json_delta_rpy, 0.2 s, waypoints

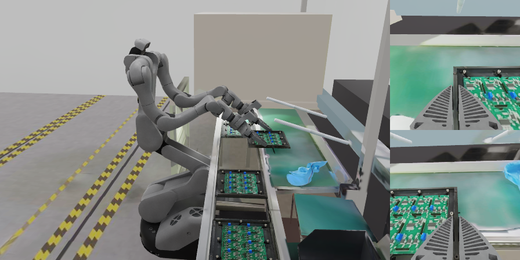R 440 -110 60, 79 1 -61, 1 -100 0, 10. L 492 139 57, 79 0 -61, 0 -100 0, 10. Base. Camera 246 -1966 809, -10 93 -34, 99 11 0

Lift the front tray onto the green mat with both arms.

{"right": {"position": {"x": 6.6, "y": 11.6, "z": -1.9}, "rotation": {"roll": 0.2, "pitch": 0.2, "yaw": 0.0}, "grip": 0.00}, "left": {"position": {"x": 7.2, "y": 11.5, "z": -0.1}, "rotation": {"roll": 0.2, "pitch": 0.0, "yaw": 0.1}, "grip": 0.00}}
